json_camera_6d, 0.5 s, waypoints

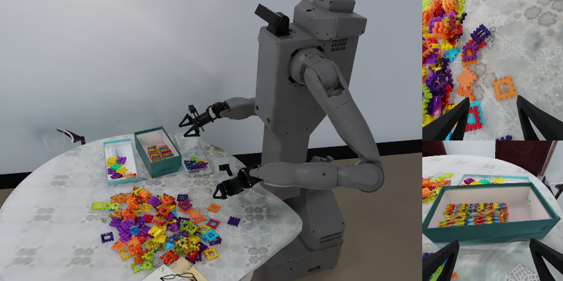R -140 -53 2146, -88 48 -4, -33 -53 78, 89. L 37 232 1812, -63 46 62, 65 -11 75, 60. Camera 1309, 0 -83 -56
{"right": {"position": [-0.140, -0.053, 2.146], "rotation": [-0.354, -0.696, -0.625, -0.330, -0.533, 0.779], "gripper": 0.089}, "left": {"position": [0.037, 0.232, 1.812], "rotation": [-0.418, -0.878, 0.231, 0.650, -0.112, 0.751], "gripper": 0.060}}

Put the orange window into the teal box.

{"right": {"position": [-0.140, -0.053, 2.146], "rotation": [-0.354, -0.696, -0.625, -0.330, -0.533, 0.779], "gripper": 0.089}, "left": {"position": [0.027, 0.238, 1.809], "rotation": [-0.220, -0.847, 0.485, 0.865, 0.060, 0.498], "gripper": 0.062}}
